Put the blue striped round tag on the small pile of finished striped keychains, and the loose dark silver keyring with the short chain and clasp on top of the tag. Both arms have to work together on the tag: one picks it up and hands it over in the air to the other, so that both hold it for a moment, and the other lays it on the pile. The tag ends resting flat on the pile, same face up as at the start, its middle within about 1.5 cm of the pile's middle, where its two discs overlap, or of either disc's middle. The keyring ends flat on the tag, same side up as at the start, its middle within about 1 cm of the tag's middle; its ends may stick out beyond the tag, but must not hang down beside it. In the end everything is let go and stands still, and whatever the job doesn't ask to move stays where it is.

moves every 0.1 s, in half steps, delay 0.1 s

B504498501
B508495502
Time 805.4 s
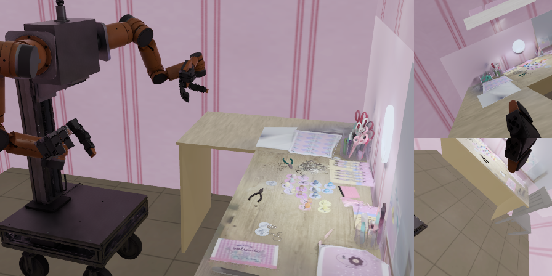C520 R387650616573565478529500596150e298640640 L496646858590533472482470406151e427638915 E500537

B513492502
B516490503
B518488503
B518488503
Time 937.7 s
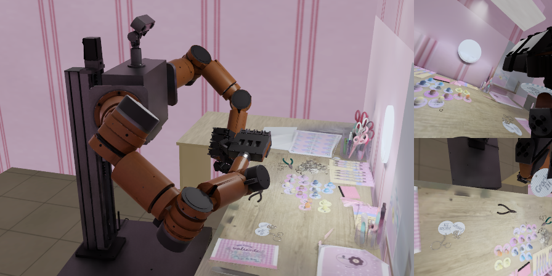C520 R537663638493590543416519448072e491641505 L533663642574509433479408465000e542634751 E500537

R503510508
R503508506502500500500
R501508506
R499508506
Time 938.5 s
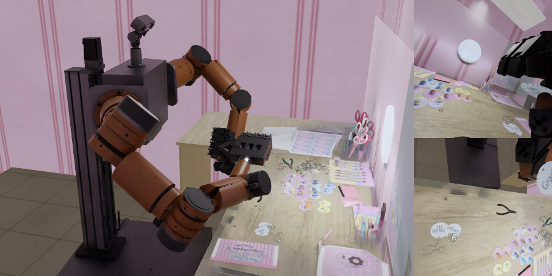C520 R537666640493589545417519448072e492643508 L533663642574509433479408465000e542634751 E500537

R499506504
R498504502
R498500502
R499500504
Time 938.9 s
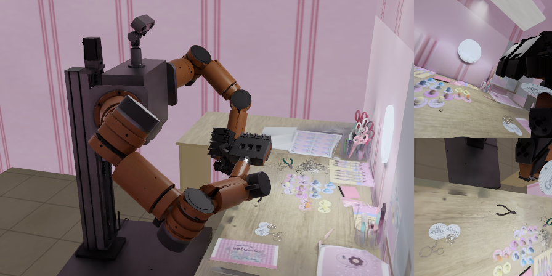C520 R537667641493589545417519448072e492644509 L533663642574509433479408465000e542634751 E500537

R497500505
R497498505
R497498505
R496500503
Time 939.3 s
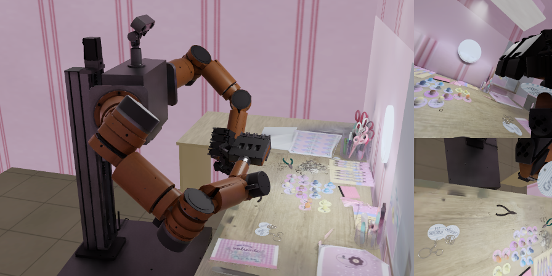C520 R537667642493589545417519448072e492644509 L533663642574509433479408465000e542634751 E500537

R496500503
hold
R500500502500500500488
R500500502500500500488
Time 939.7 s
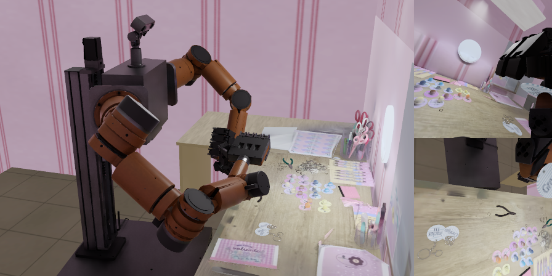C520 R536667642493589545417519448066e492644510 L533663642574509433479408465000e542634751 E500537

R500498502500500500493
R500498502500500500493
R500500502500500500493
R500500502500500500494
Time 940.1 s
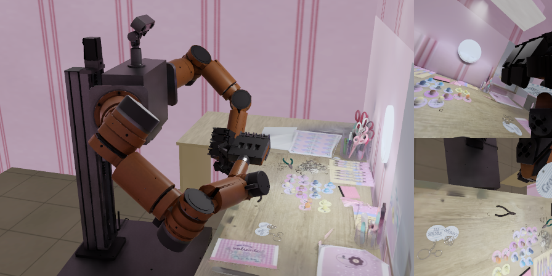C520 R536667643493589545417519448050e492644510 L533663642574509433479408465000e542634751 E500537

R500500502500500500491
R500500502500500500494
hold
hold
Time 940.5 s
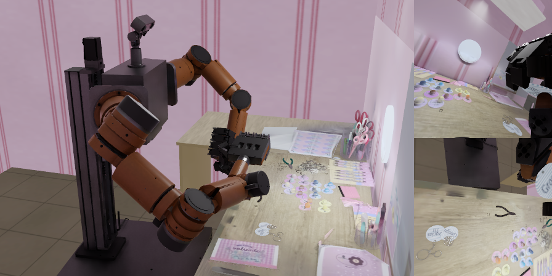C520 R536667643493589545417519448038e492645510 L533663642574509433479408465000e542634751 E500537

hold
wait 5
R500500498500500498514
R500500498500500498514
R500500498500500500514
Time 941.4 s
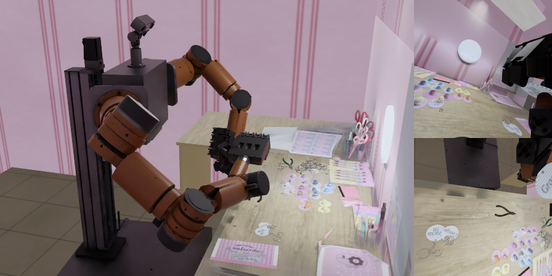C520 R536667643493589545417520448051e492645510 L533663642574509433479408465000e542634751 E500537

R500500498500500500509
R499498496
R500496498
hold
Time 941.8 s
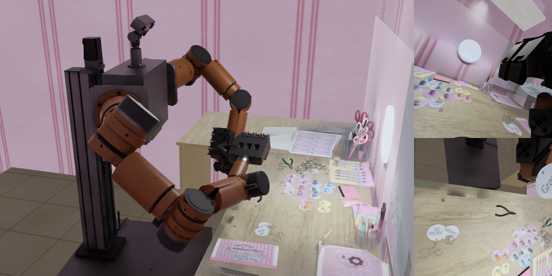C520 R536667642493589545417520448062e492644509 L533663642574509433479408465000e542634751 E500537

hold
R500500500500500500493
R500500500500500500493
R500500500500500500492
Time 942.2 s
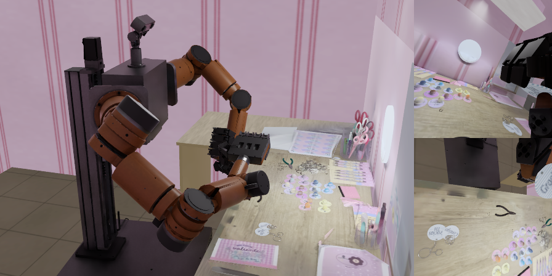C520 R536667642493589545417520448055e492644509 L533663642574509433479408465000e542634751 E500537

R500500502500500500492
R500500502500500500490
R500500502500500500493
hold
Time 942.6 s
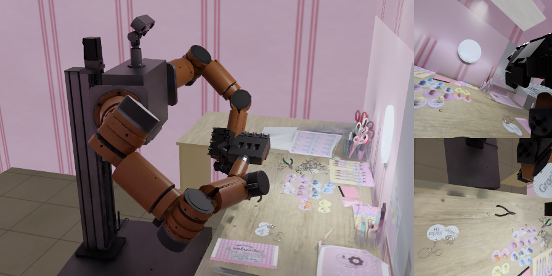C520 R536667642493589545417520448040e492644510 L533663642574509433479408465000e542634751 E500537

hold
hold
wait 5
R498500500
R496502499
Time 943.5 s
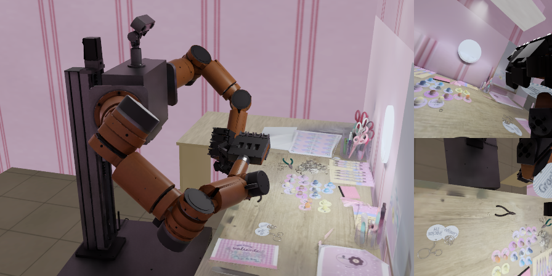C520 R536667642493589545417520448039e492644510 L533663642574509433479408465000e542634751 E500537

hold
hold
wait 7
L500500500500500502514
L498500500500500502508
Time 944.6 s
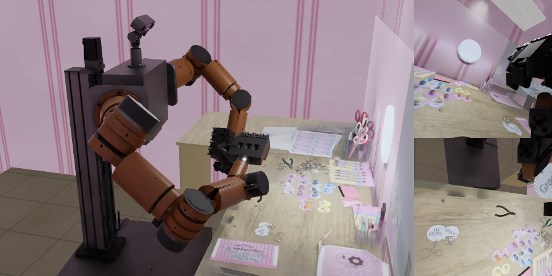C520 R536667642494589545417520448039e491645509 L533663642573509433480408465002e542634751 E500537

L498498502
hold
L498498500
hold
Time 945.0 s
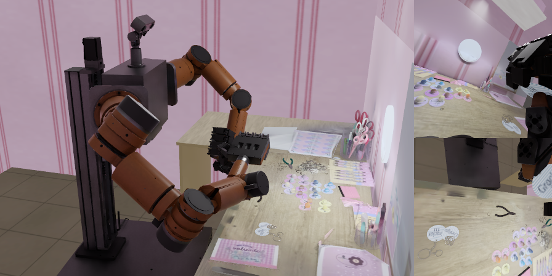C520 R536667642493589545417520448039e491645509 L533663642573510433480408465007e543634751 E500537

hold
hold
hold
hold
hold
hold
L500502502
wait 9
L500500500500500498500
L500498500
L498498500500500498507
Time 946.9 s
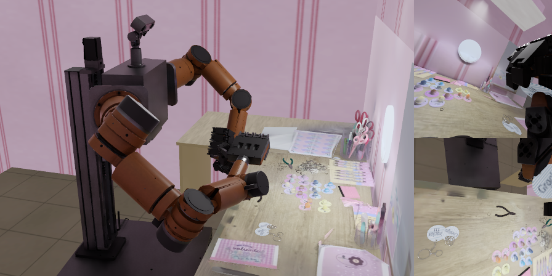C520 R536667642493589545417520448039e491645509 L533663642574509433480408465006e543634751 E500537

L498498500500500498507
L498498502
L496498503
L496498503
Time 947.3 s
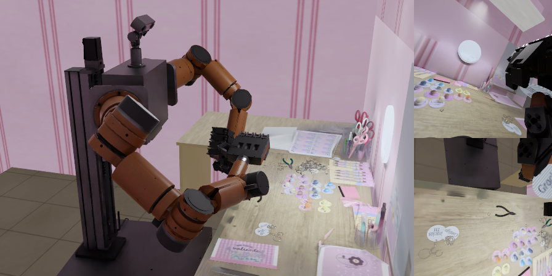C520 R536667642493589545417520448039e491645509 L532663643574508433479409466013e543633751 E500537

L496498503
hold
hold
hold
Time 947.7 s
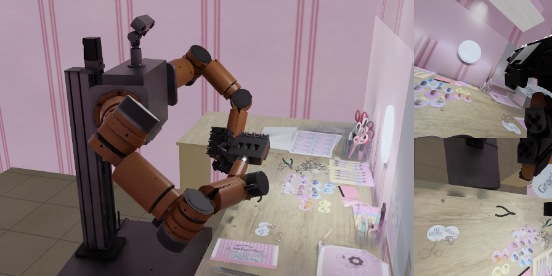C520 R536667642493589545417520448039e491645509 L532663643574508433479409466013e543633751 E500537

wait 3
L498496502500500502500
L494494503
L491496506500500502506
L489496510500502500506
L493498507
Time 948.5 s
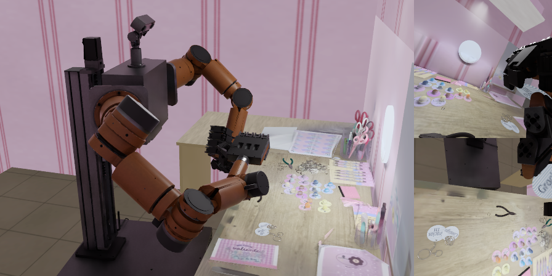C520 R536667642493589545417520448039e491645509 L530662644573509433480408465018e544632751 E500537

L493498505
L491496508
L491496508
L491496508
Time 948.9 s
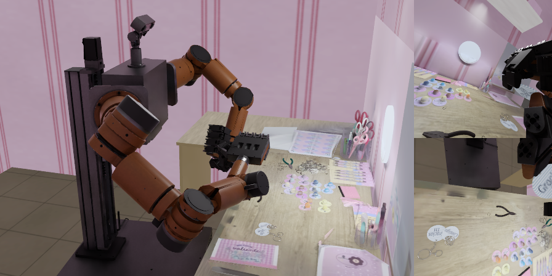C520 R536667642493589545417520448039e491645509 L528661646573509432479408466019e545631752 E500537

L491498506
L495498505
L495498505500500500506
L495498505500500500506
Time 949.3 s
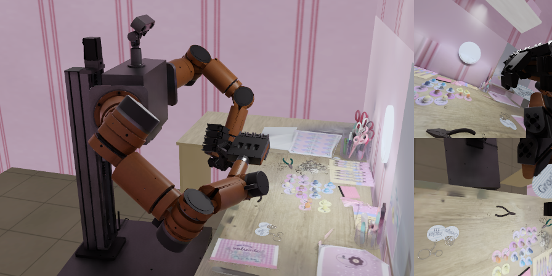C520 R536667642493589545417520448039e491645509 L527661647573509432479408466021e545630753 E500537

L494498503
L496498503
L496498503
L496498503
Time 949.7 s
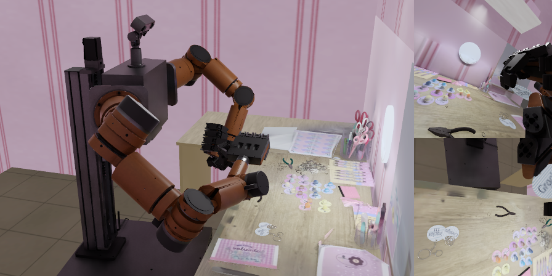C520 R536667642493589545417520448039e491645509 L526660648573509432479408466025e546630753 E500537

L497498505
L497500505
L496500503
L496498503
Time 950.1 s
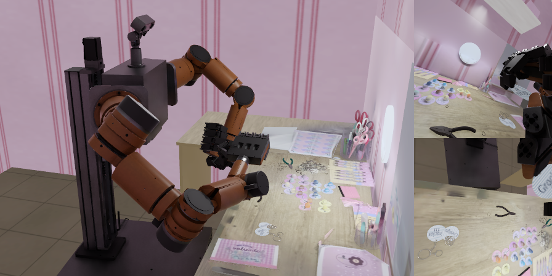C520 R536667642493589545417520448039e491645509 L525660648573509432479408466025e546629753 E500537

L496498503
L496498503
L496498503
L496500503
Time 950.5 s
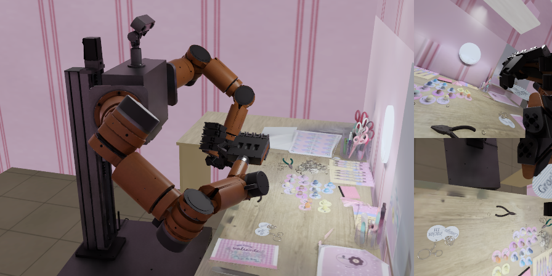C520 R536667642493589545417520448039e491645509 L524660649573509432479408466025e546629753 E500537

L496500503
hold
hold
hold
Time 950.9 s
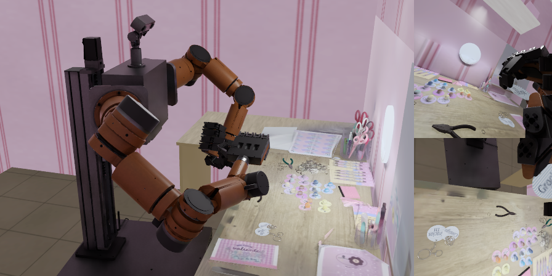C520 R536667642493589545417520448039e491645509 L524660649573509432479408466025e546629753 E500537

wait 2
R504504489498506500500
R507510481496510501500
R506512477494510501500
R506512475494510501500
R505510479496508503500
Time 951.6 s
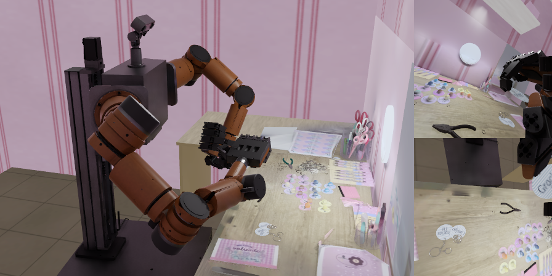C520 R537669638496591542413518453039e488646507 L524660650573509432479408466025e546629754 E500537

R507510479496508503500
R508512476494510501500
R506512477494510501500
R506512477496510501500
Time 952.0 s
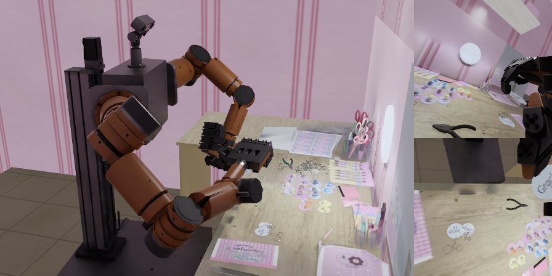C520 R539672634498592538410516459038e484648504 L524660650573509432479408466025e546629754 E500537

R506512477496510501500
R504512477494510501500
R505508481496508501500
R505508481496508503500
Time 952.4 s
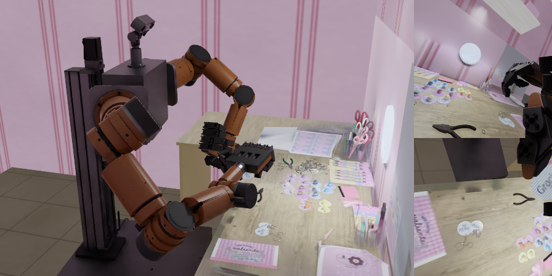C520 R540674629501594535407514465038e478651502 L524660650573509432479408466025e546629754 E500537

R507510479496510503500
R506510477496510501500
R506512477494510501500
R504512477494510503500
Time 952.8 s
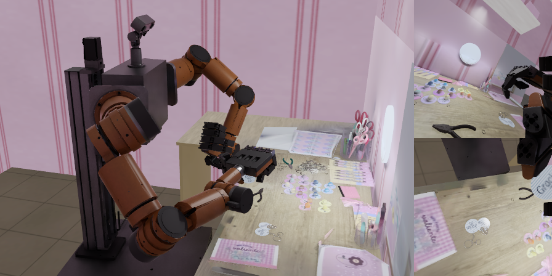C520 R542677624503595531405512471038e473654501 L524660650573509432479408466025e546629754 E500537

R504512477496510503500
R505508483498508500500
R505508483496508501500
R507510479494510501500
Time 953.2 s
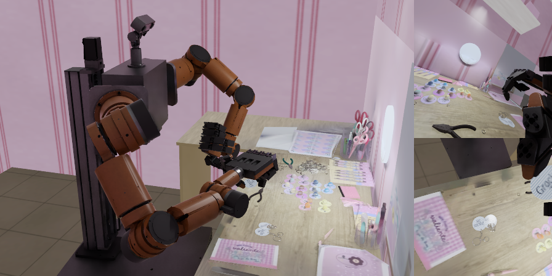C520 R543679619504596527403511477038e467657502 L524660650573509432479408466025e546629754 E500537

R506512477496510501500
R506512477496510503500
R506512477496510503500
R507510479496510501500
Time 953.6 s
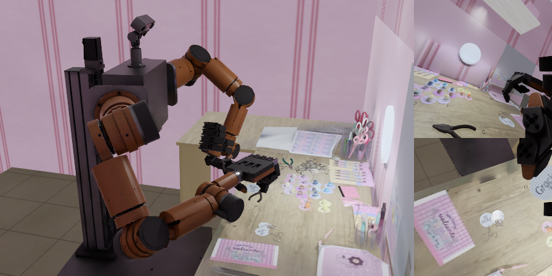C520 R544682614505597523402509484038e461662503 L524660650573509432479408466025e546629754 E500537

R503508483496508501500
R503508483498508500500
R507514479496508501500
R507514479496508503500
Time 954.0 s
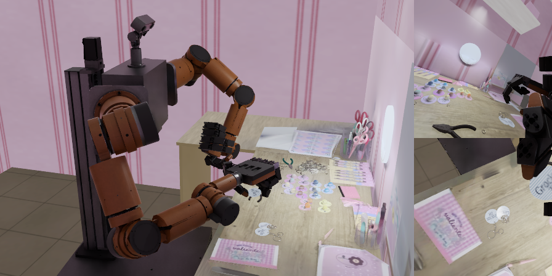C520 R546684610507598520401509490038e454666506 L524660650573509432479408466025e546629754 E500537

R507512479496510501500
R507514479496510501500
R507514479496508501500
R507512479496508501500
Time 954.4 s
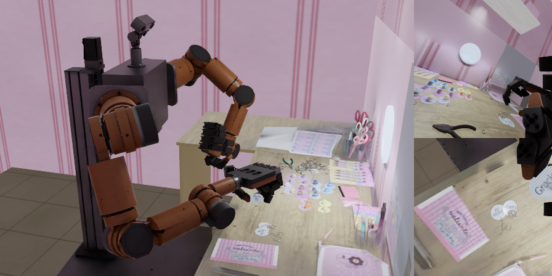C520 R547687605507598516400508497038e449669509 L524660650573509432479408466025e546629754 E500537

R505516483498506500500
R504518485498504500500
R504518485
R504514487498502502500
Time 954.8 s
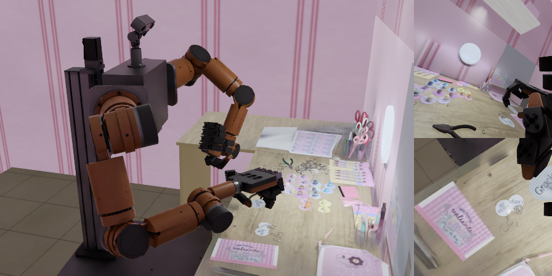C520 R548691601508599513400508500038e446669510 L524660650573509432479408466025e546629754 E500537

R502514488498504500500e492500501
R502512489
R503512491
R503510491498502500500
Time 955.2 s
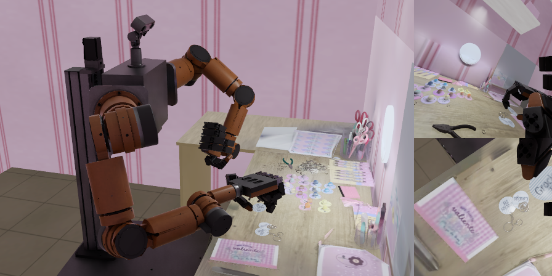C520 R549693599508599513400507502038e445669510 L524660650573509432479408466025e546629754 E500537

R503508493
R501506496
R501508494
R501508494
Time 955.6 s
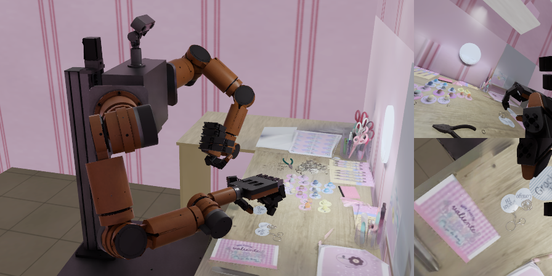C520 R549695598508599512400507503038e445669509 L524660650573509432479408466025e546629754 E500537

R501508496
R502506498
R502506498
R501504496
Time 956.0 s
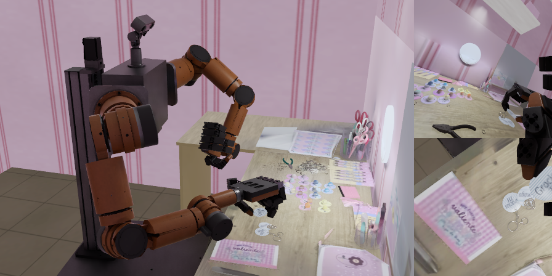C520 R550697597508599512400507503038e446668508 L524660650573509432479408466025e546629754 E500537

R499504496
R500504498
R502504498
R502504498
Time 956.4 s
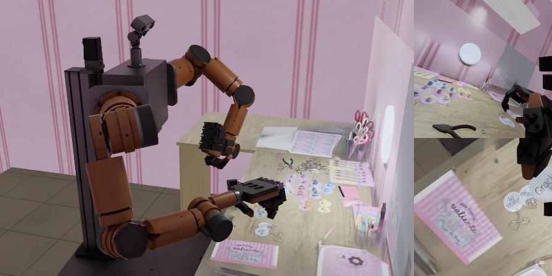C520 R550698596508599512400507503038e446667507 L524660650573509432479408466025e546629754 E500537

R500504498
R500504498
R502504498
R502504498
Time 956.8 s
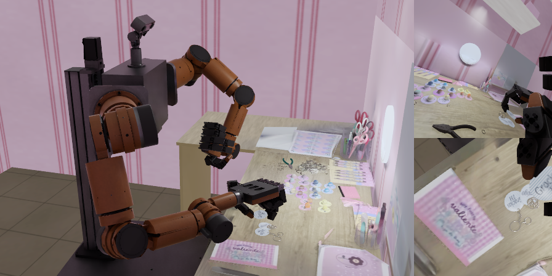C520 R550699596508599512400507503038e446667507 L524660650573509432479408466025e546629754 E500537

R502504498
R500504498
R500502498
hold
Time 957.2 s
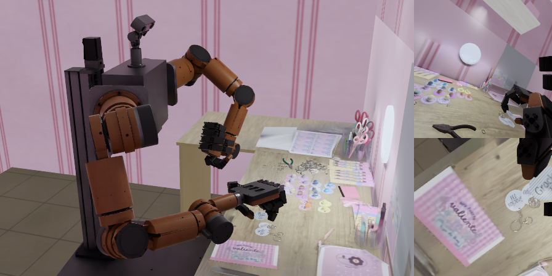C520 R550699596508599512400507503038e446667506 L524660650573509432479408466025e546629754 E500537

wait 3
R501506492498500502500
R500510486497500505500
R500508486495500505500
R500506488
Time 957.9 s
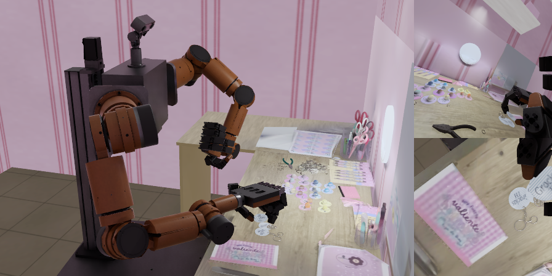C520 R550701594505599510400505503038e447666505 L524660650573509432479408466025e546629754 E500537

R502506489496500503500
R500508490
R501504492498498502500
R501506492
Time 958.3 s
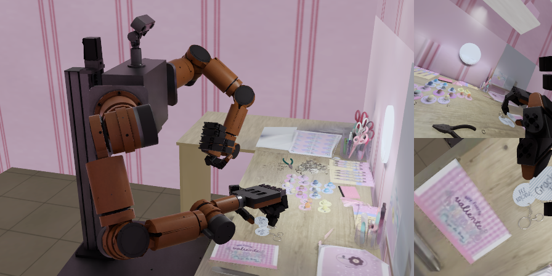C520 R550702591503600508400503503038e448665503 L524660650573509432479408466025e546629754 E500537

R501504492496500501500
R499506494
R499504496498500502500
R501504494
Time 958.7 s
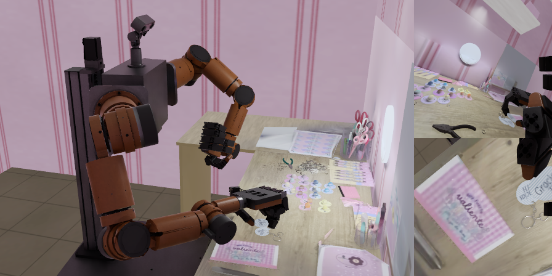C520 R550704590502600506400502502038e448664502 L524660650573509432479408466025e546629754 E500537

R501502496
R499504496
R499502496498500502500
hold
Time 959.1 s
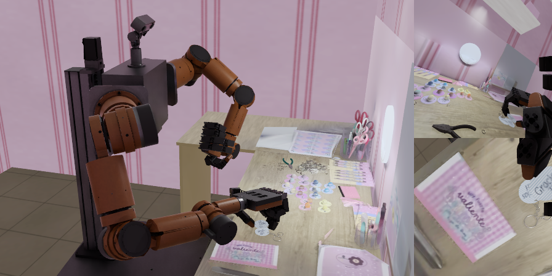C520 R550704589501600505400501502038e449663501 L524660650573509432479408466025e546629754 E500537

R502500500
R500504500
R500504500
R500506498
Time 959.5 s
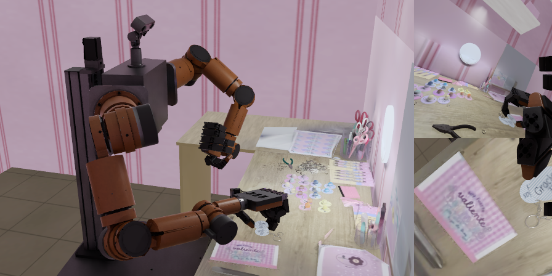C520 R550705589501600505400501502038e449663501 L524660650573509432479408466025e546629754 E500537

R500506498
R500504500
R500504500
R500506500
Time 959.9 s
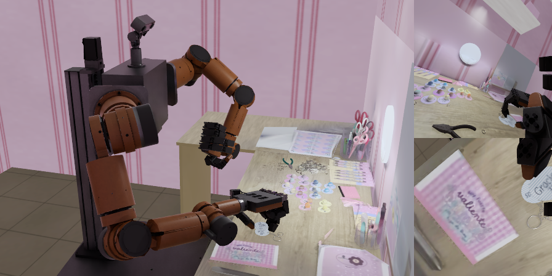C520 R550706589501600505400501502038e449663501 L524660650573509432479408466025e546629754 E500537

R500504500
hold
hold
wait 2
R500498500500500500513
